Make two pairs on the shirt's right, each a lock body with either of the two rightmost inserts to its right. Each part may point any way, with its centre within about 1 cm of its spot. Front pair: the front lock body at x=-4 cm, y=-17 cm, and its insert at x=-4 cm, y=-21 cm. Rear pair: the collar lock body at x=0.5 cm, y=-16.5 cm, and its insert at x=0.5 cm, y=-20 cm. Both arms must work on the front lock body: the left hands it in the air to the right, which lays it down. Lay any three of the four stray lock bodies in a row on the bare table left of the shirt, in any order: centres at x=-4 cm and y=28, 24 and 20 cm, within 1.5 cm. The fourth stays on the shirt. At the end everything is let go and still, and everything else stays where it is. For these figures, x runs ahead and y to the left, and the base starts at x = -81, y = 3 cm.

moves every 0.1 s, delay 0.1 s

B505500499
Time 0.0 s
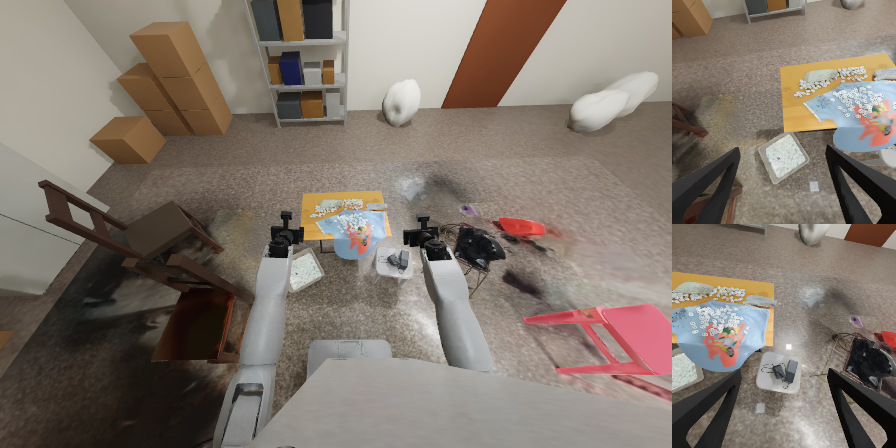C557 R587682360508563577599486502089e578650210 L446681363495562578599511498089e453650212 E500558

R497500500 B510500500
R497500500 B515500500
R498500500 B518500500
B519500500
B519500500
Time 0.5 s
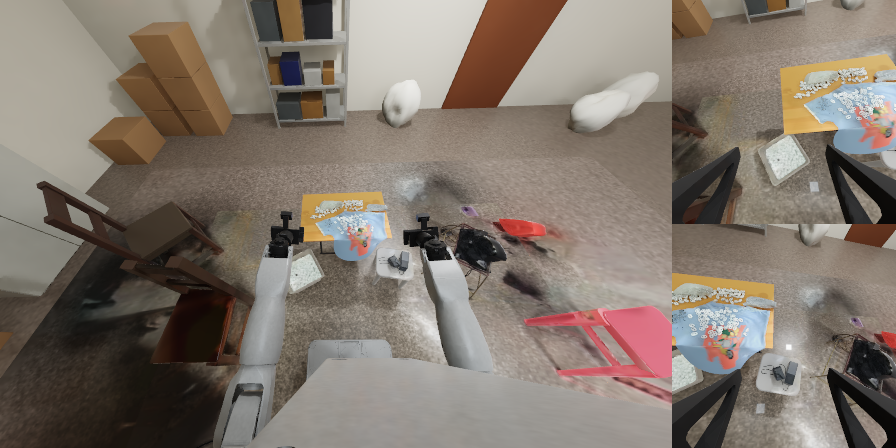C558 R588685358508563577599486502089e580652208 L447684362495562578599511497089e454652211 E500558

B520500500
B520500500
B520500500
B520500500
B520500500
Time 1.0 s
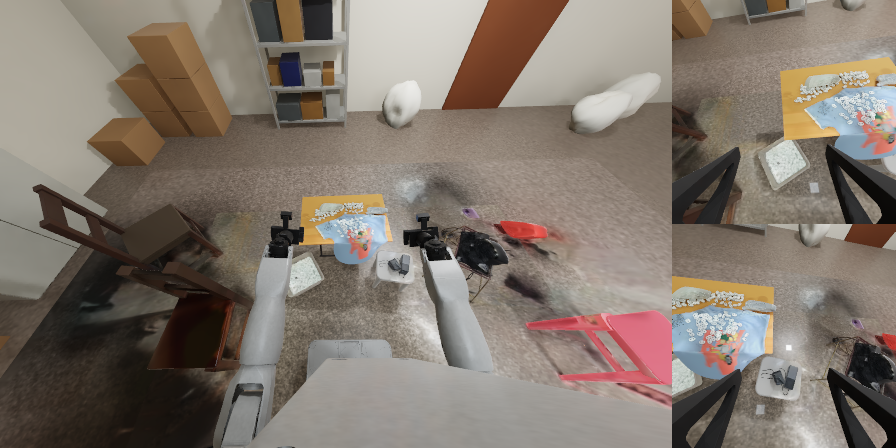C558 R590683354508563577599486502089e581650204 L449682358495562578599511497089e456650207 E500558

B519500500
B519500500
B519499500
B520499500
B520499500
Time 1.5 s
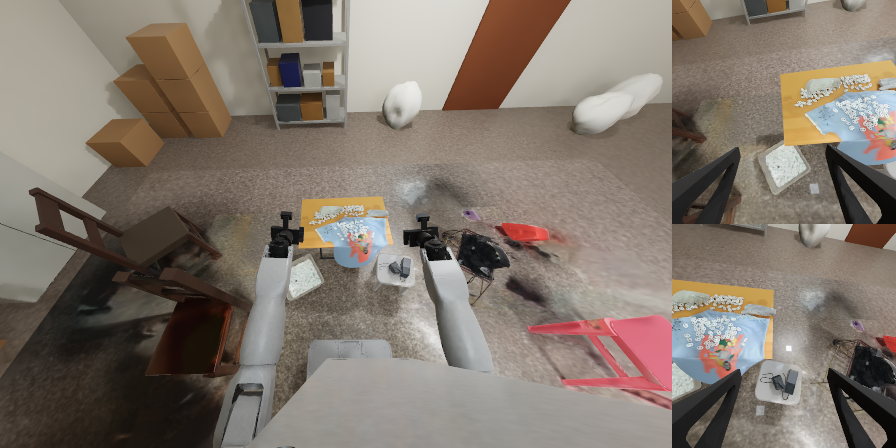C558 R587683360509563577599486501089e577650210 L446682365496562578599511496089e451650214 E500558

B520499500
B520499500
B520499500
B520499500
B520499500
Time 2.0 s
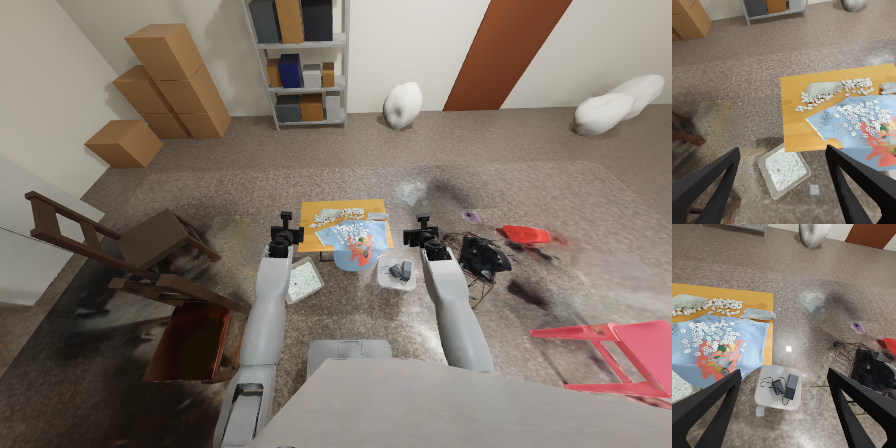C558 R590688355508563577599486502089e581656205 L449688359495562578599511497089e456656208 E500558

B519499500
B519499500
B519499500
B520499500
B520499500
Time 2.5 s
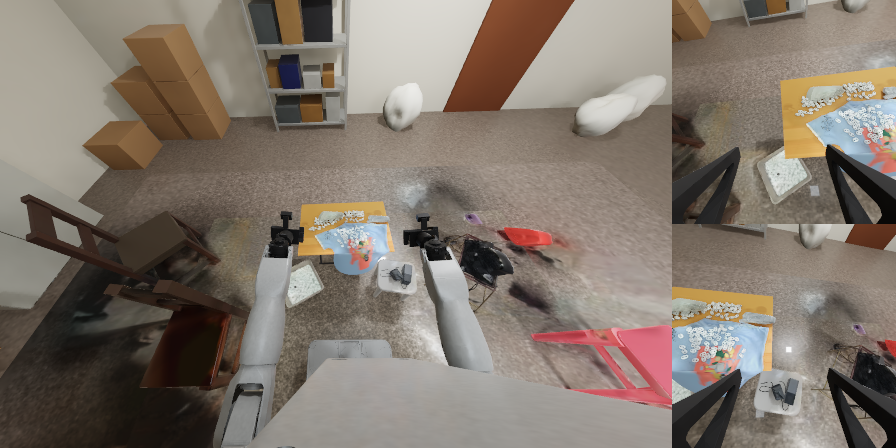C558 R586685359508563577599486502089e578652208 L446684363495562578599511497089e452652211 E500558

B520499500
B520499500
B520499500
B520499500
B519499500
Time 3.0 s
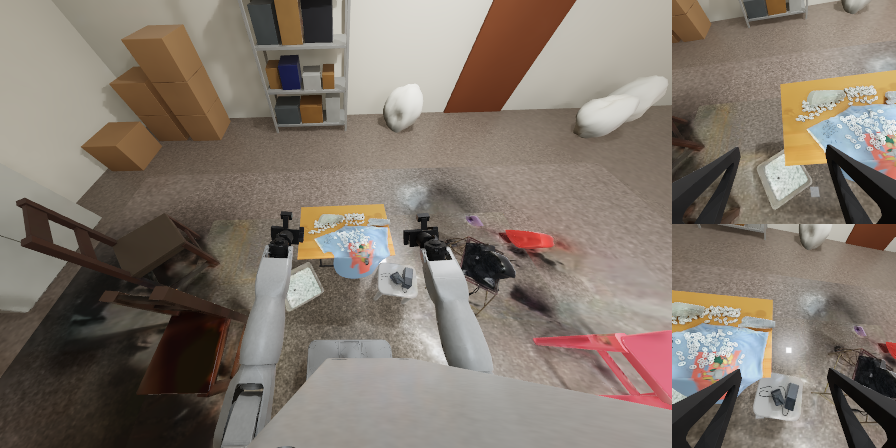C558 R588684359507563577599486503089e581652208 L447683361494562578599511498089e455652210 E500558

B519499500
B519499500
B520499500
B520499500
B520499500
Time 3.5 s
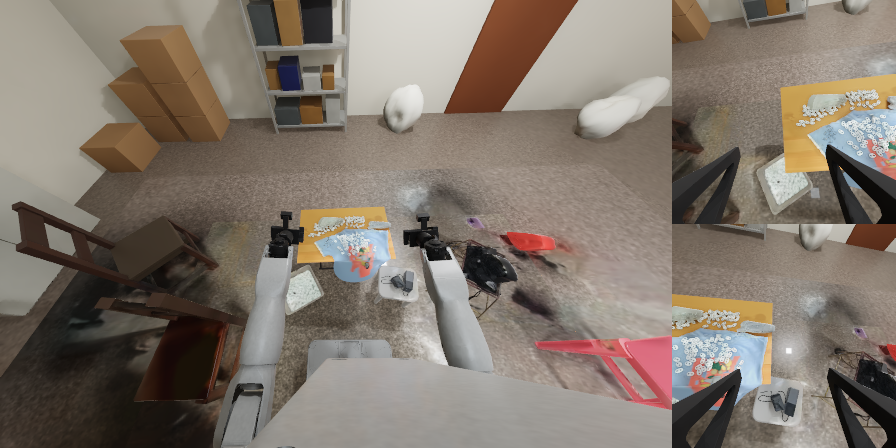C558 R587686360508563577599486502089e579653210 L446685364495562578599511498089e453653212 E500558

B520498500
B520498500
B520498500
B520499500
B519499500
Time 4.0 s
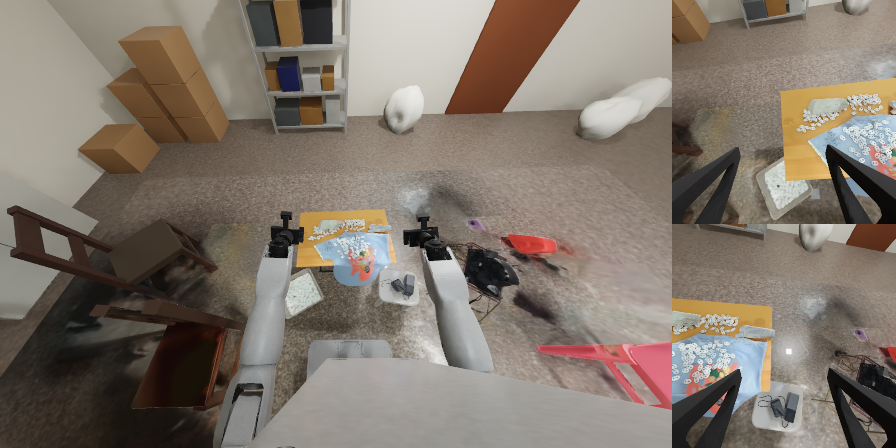C557 R583685359508563577599486501089e574653208 L443685363495562578599511497089e449653212 E500558

B519499500
B519499500
B520499500
B520499500
B520499500
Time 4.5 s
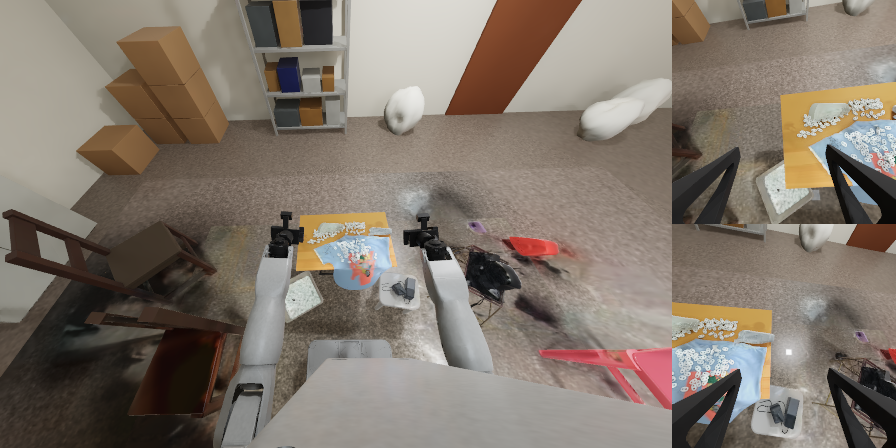C558 R579686358507563577599486503089e573653208 L438685360494562578599511499089e447653209 E500558

B520499500
B520499500
B520499500
B519499500
B519499500
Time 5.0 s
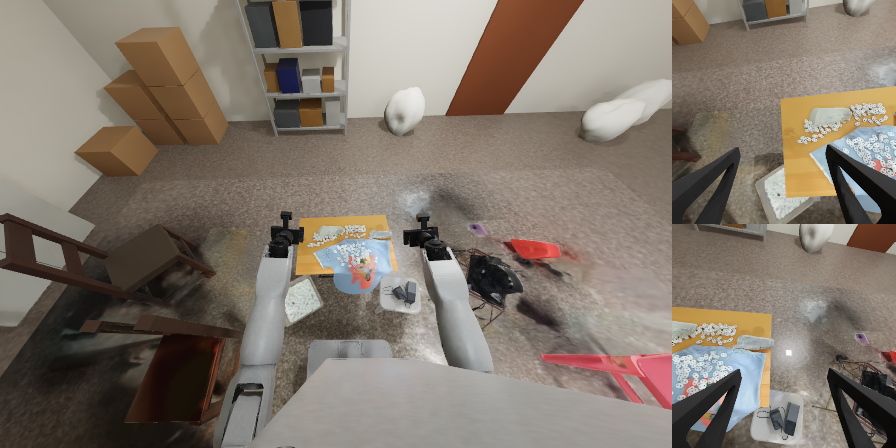C557 R586681359508563577599486502089e578649208 L445681362495562578599511498089e453649211 E500558

B519498500
B520498500
B520498500
B520499500
B520499500
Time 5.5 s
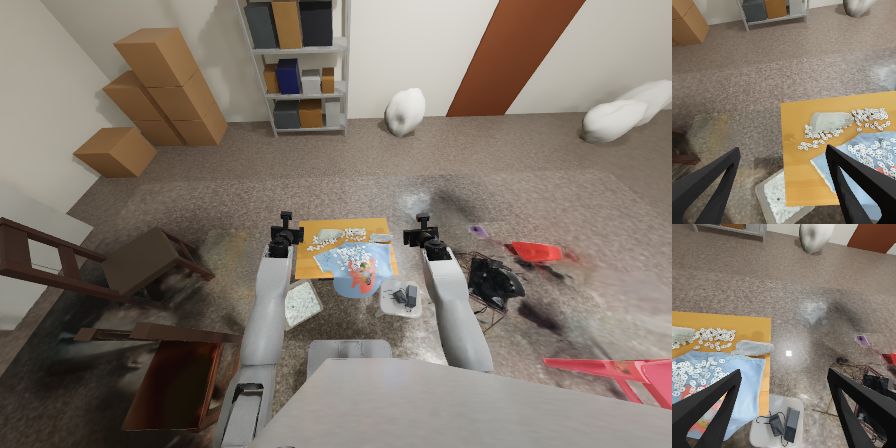C558 R582685354508563577599486501089e572652204 L442684359496562578599511497089e447652208 E500558

B520499500
B520499500
B520499500
B519499500
B519499500
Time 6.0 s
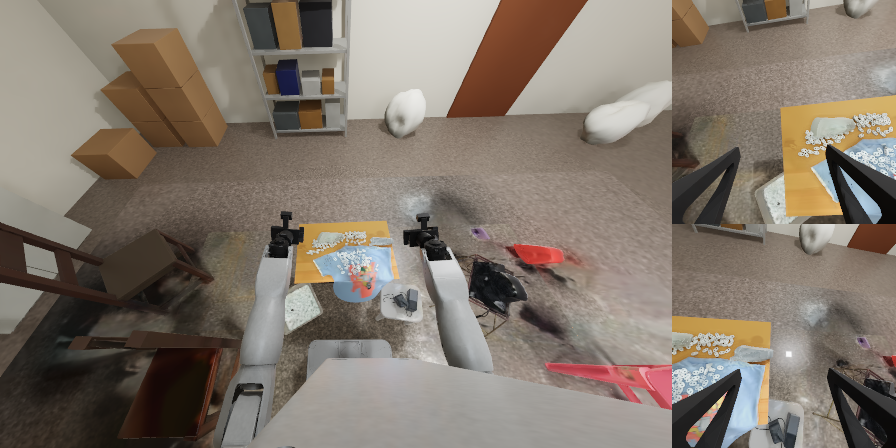C557 R588682365507563577599486502089e581650214 L448682367494562578599511498089e456650216 E500558

B519499500
B520499500
B520499500
B520499500
B520499500
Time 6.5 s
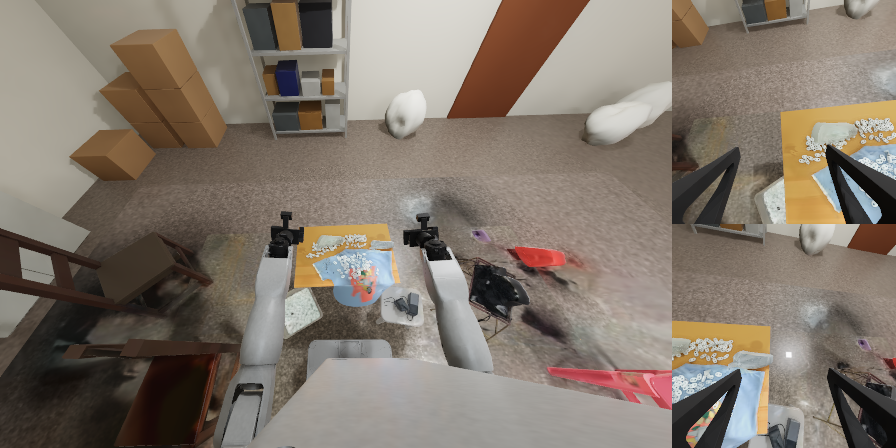C557 R593685356508563577599486501089e583652206 L452684361495562578599511497089e458652210 E500558

B520499500
B520499500
B520498500
B519498500
B519498500
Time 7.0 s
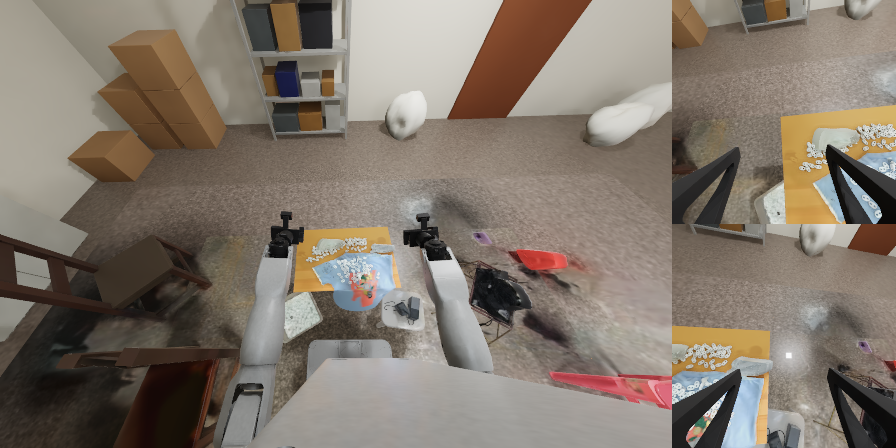C557 R585684358507563577599486502089e577652208 L445684362495562578599511498089e452652210 E500558

B519499500
B520499500
B520499500
B520499500
B520499500
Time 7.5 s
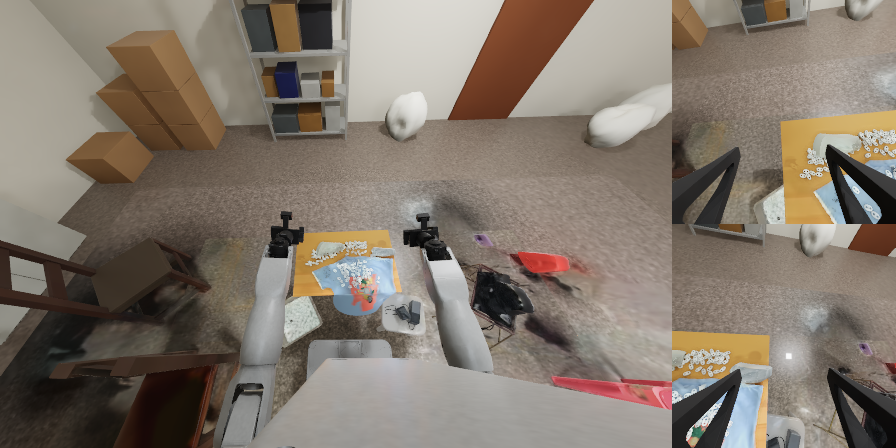C557 R585684362508563577599486502089e577652212 L444684365495562578599511498089e452652214 E500558

B520499500
B519499500
B519499500
B519499500
B520499500
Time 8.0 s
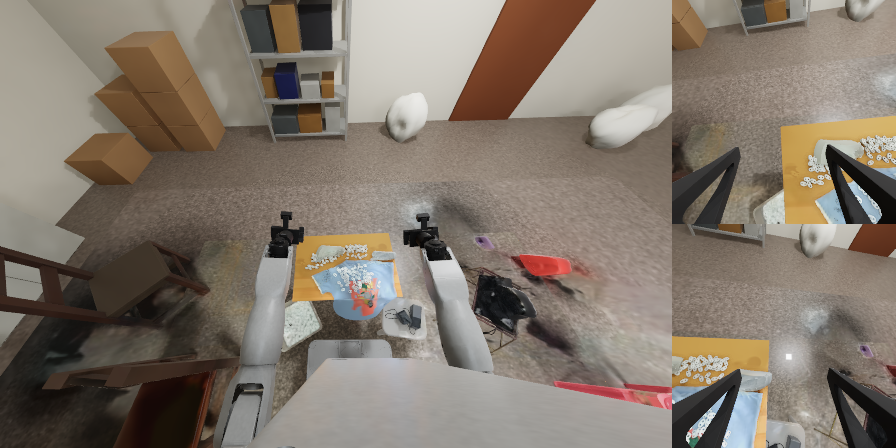C557 R587682360508563577599486502089e579650210 L446682364495562578599511498089e453650213 E500558

B520499500
B520499500
B520499500
B520498500
B520498500
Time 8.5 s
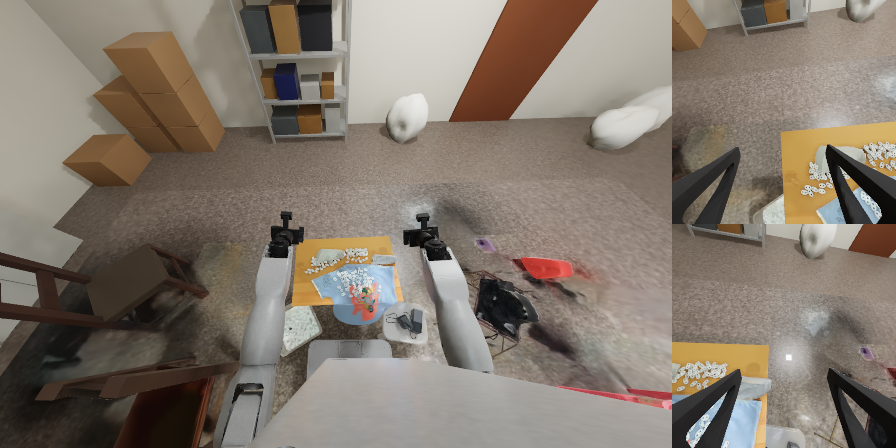C558 R587686359508563577599486502089e579653208 L446685362495562578599511498089e453653211 E500558

B520498500
B515499500
B510499500
B505499500
hold
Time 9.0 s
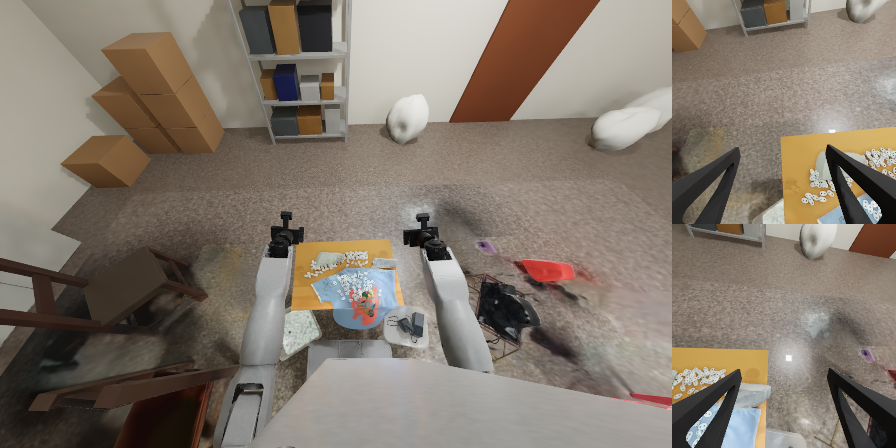C558 R582687358508563577599486502089e574655208 L441687362495562578599511498089e447655211 E500558

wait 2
R498502498499498499500 L502502498499502501500
R497505496499495498500 L504505497499505502500
R495511491497489495494 L508511494498510505494
R495516488496485493494 L508516491497514507494
R497521484495484492493 L508521488496516509492
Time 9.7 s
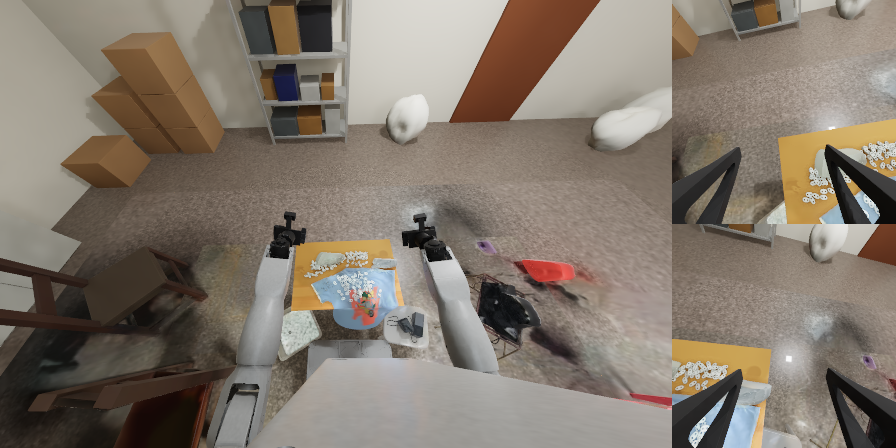C558 R578688357501564577598483513085e579654207 L445688361500563578598515488085e443654210 E500558

R499523483495484491500 L506523487496516509500
R497524483495483491495 L507522488496517509494
R496523483495482491500 L508521488496517509500
R497523484495482491494 L507521489496517509494
R498522485495483491500 L507519491497517509500
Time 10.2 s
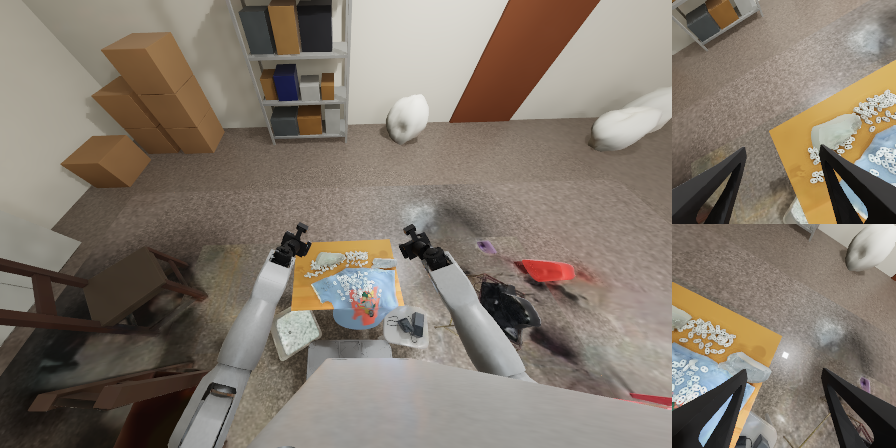C558 R573699350488570570586472543076e598649205 L452700354514570570587526457075e426650209 E500558

R498521486495483491495 L507517492497517509494
R497519487496483491500 L507517492497517509500
R498517489496483491495 L508518492497517509494
R498518489496483491500 L507518492497516509500
R497519489496482491494 L508518492496516509494
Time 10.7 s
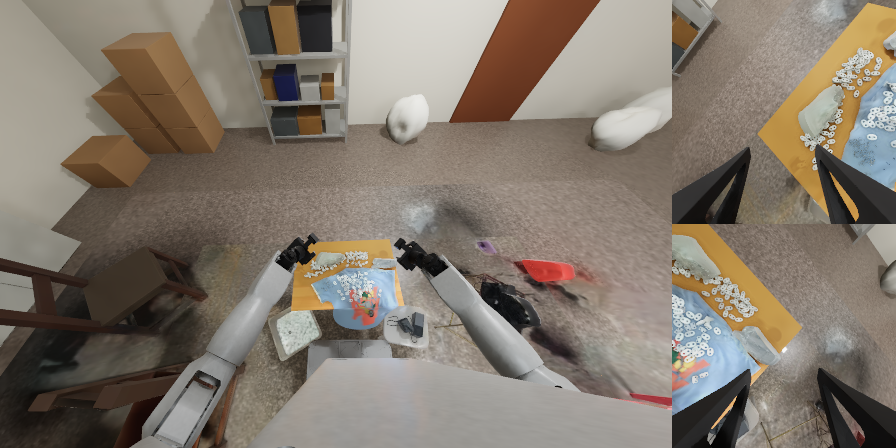C558 R569710341478579558563466570068e612643208 L460710348524576560565533431066e414646214 E500558

R498518489496483491500 L508517493497517509500
R498518490496483492495 L508517494497517509494
R498517491496483492500 L507517494497517508500
R497518490496483492495 L508517494497517508494
R497517490496483491500 L508517494497516508500
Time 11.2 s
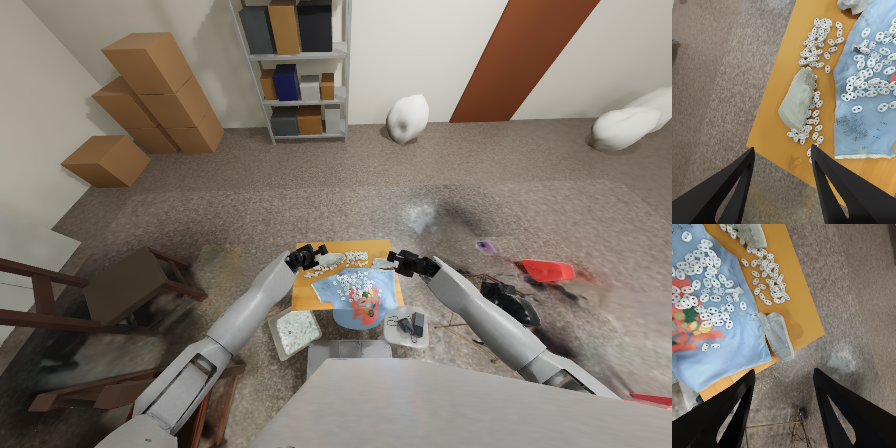C558 R564720333473586543533466588060e620639216 L467720342529584546535535413057e408642222 E500558

R496518490496483491494 L509517494497516509494
R496517491496483492500 L510517494497517508500
R496517492496483492495 L511517494497517508494
R496517492496483492500 L510517494497516508500
R495517491496483492495 L511517494497516508494
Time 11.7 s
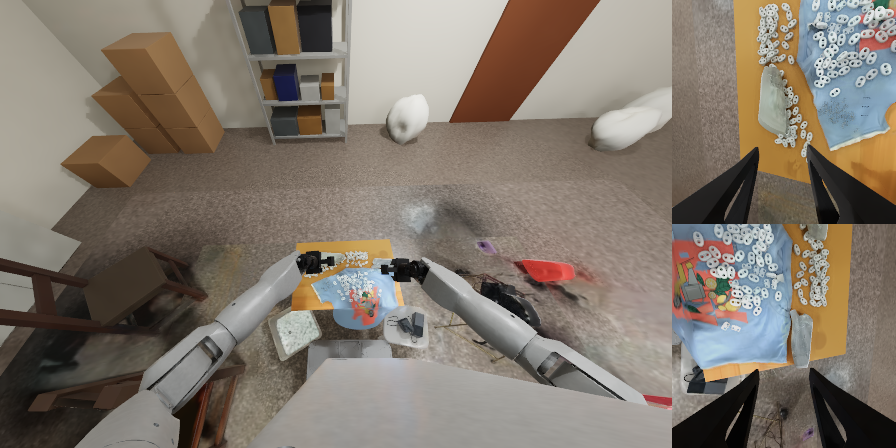C558 R560731325475593527499472596051e622637224 L473731336528591531501532405048e408640231 E500558

R495517491496483492500 L512517494497517508500
R494518491496483493494 L514516494497517508494
R493518491496483493500 L514516494497517508500
R491518491496483492495 L514517494497517507494
R491517491496483492500 L514517494496517507500
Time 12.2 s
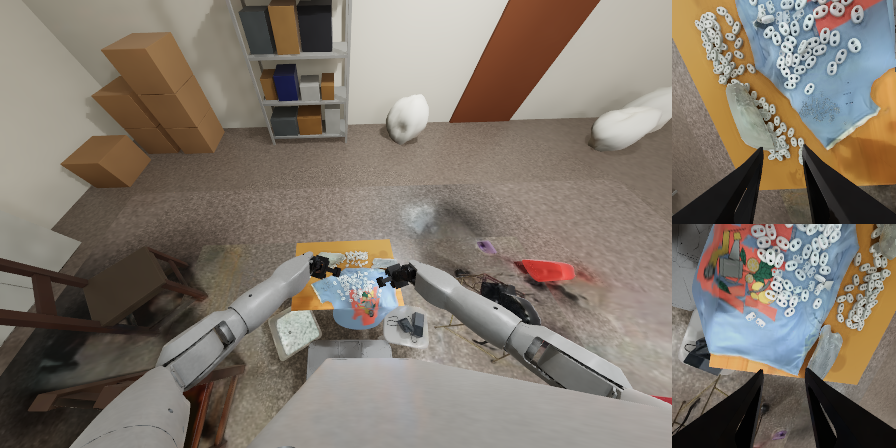C558 R557741318482598513465482592042e620636231 L478741330522596517467524408039e412640240 E500558

R491517491496483493495 L514517494496516508494
R491518491496483493500 L515517494497517508500
R492518491496483492494 L516517494497517507494
R490518490496483492500 L515517493497517508500
R490518491496484494500 L514517494497515507500
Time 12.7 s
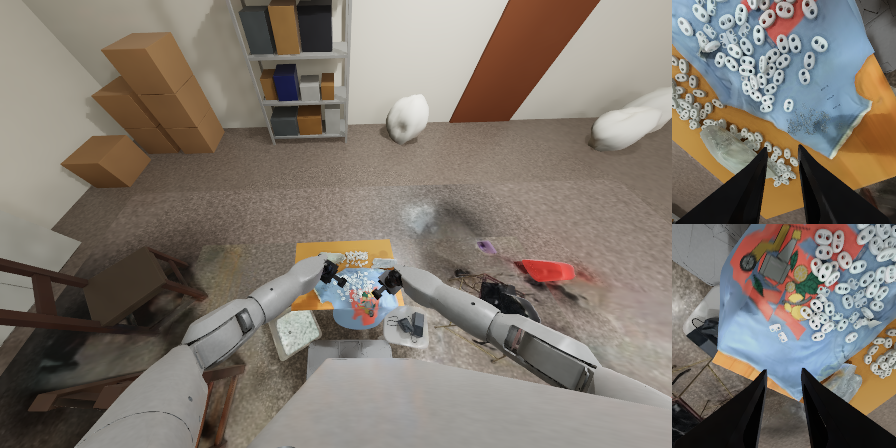C558 R553751311494600501437496577034e614638238 L485751324511599505438511422031e421641249 E500558

R491516494496487495500 L513516495497513506500
R495511497498491496500 L510511498498509504500
R498510500499495497500 L506509500499505502500
R499510500500497498500 L504509501
R501511500 L500510500500502501500
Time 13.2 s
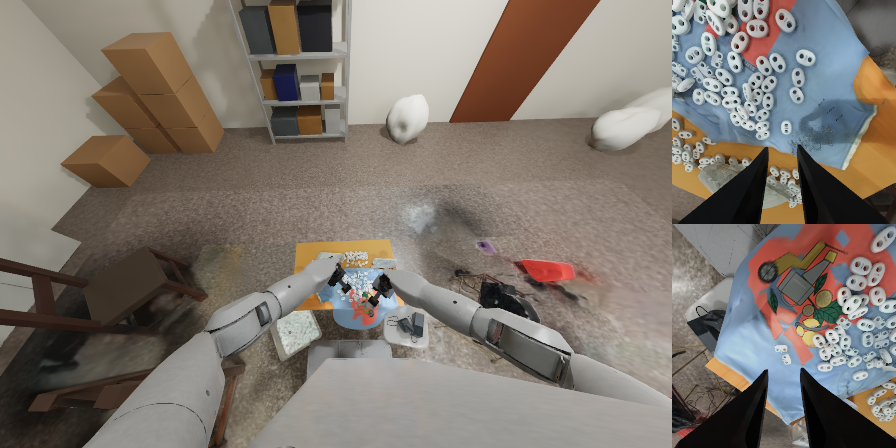C558 R549758307501600495424504565033e607640243 L490758322505600500425503433030e430641253 E500558

R499509499499498499500 L500509499
R498508500 L501508500500502501500
R498507501 L503507501
R499507502 L503506501
R501507501 L501506501
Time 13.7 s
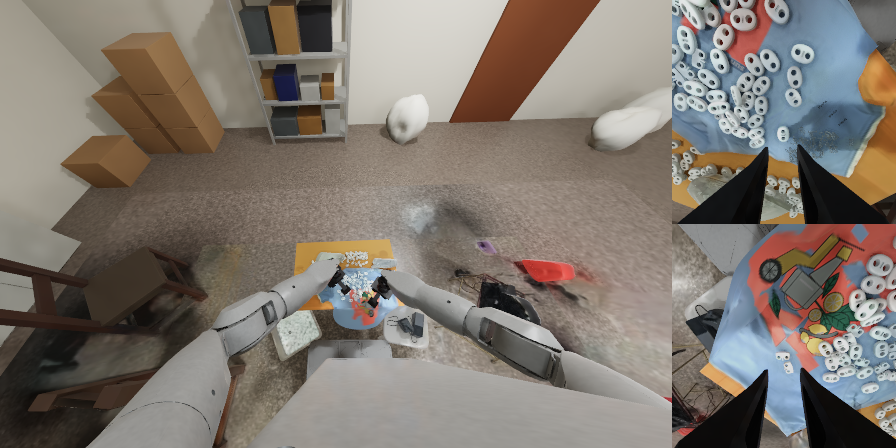C558 R549762306503600494423506564033e604641244 L489762321503600499424502435030e434642254 E500558

R501504501 L500503501
hold
hold
hold
hold
hold
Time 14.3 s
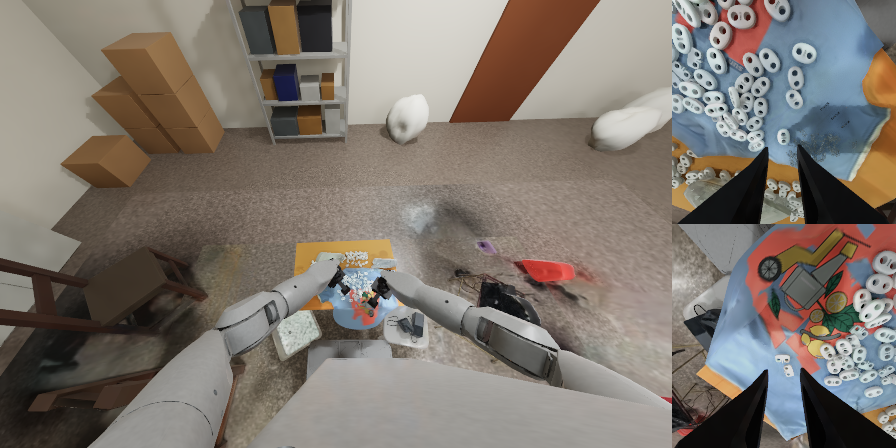C558 R549763306503600495423506564033e603642244 L489764321503600499424502435030e435642254 E500558

hold
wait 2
R501503500 L500503500
R501506500500499500500 L499506501500499500500
R501506500 L499506501
R500506499500499500500 L500506501
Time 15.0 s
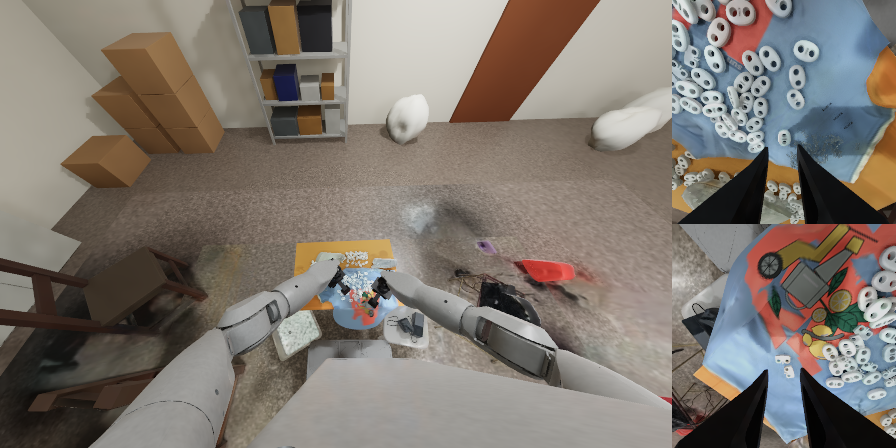C558 R550765307503600495423506563033e602642244 L489765322503600499424502435030e436642255 E500558

R501506500 L500506501
R501506500500499500500 L500505501500499501500
R501506500 L500506501
R501506500500499500500 L500507502
R500505500 L500506502
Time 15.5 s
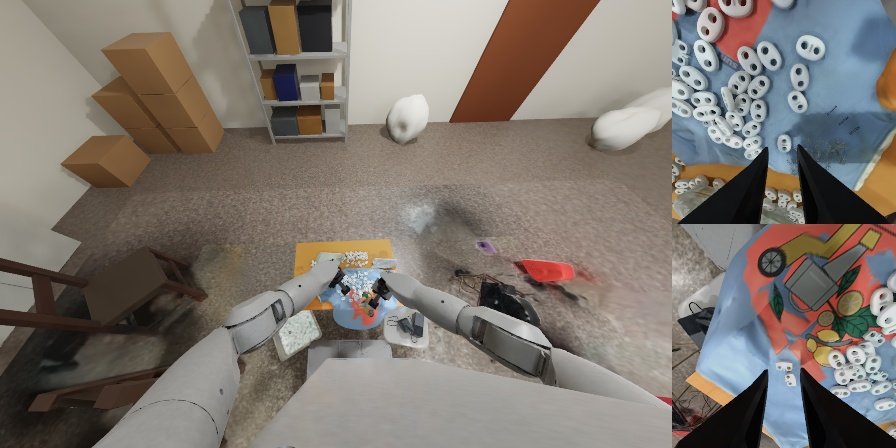C558 R550768306503600495422506562033e600643244 L489768322503600499425501434030e440643255 E500558

R500504500 L500504501
R500504500 L500504500
R500504500 L500503500
R500504500 L499503500
R499502500500500500495 L500502500500499500495
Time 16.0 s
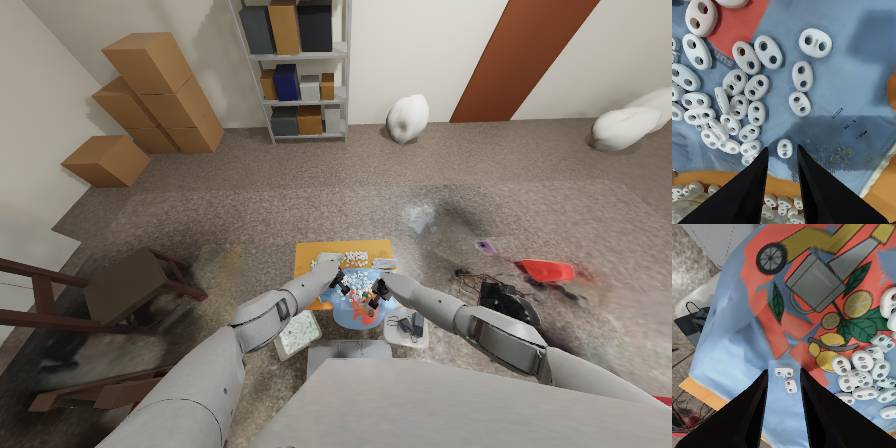C558 R550770306503600495421506561033e598643245 L489770322502600499425501434030e443643256 E500558

R499501500500500500495 L500501500500499500495
R500500500500500500493 L500500500500499500493
L500500500500500500495
hold
hold
